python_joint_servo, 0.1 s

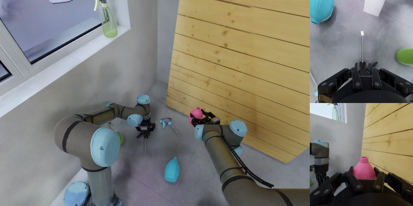R joints -80 -89 -121 -160 -118 -4, 541 -223 271, 79 60 -13, 61 -79 0, 73. L joints -98 -107 -112 -59 87 -18, 469 87 56, -14 -3 -99, -17 98 0, 41. Camera -114 -92 1083, 64 12 -76, 18 -98 0
right.servo_j([-1.405, -1.545, -2.116, -2.787, -2.066, -0.063])
right.gripper.move(0.073)
left.servo_j([-1.716, -1.872, -1.952, -1.022, 1.519, -0.306])
left.gripper.move(0.041)

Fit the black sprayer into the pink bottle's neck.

right.gripper.move(0.034)
left.servo_j([-1.717, -1.899, -1.971, -0.978, 1.519, -0.306])
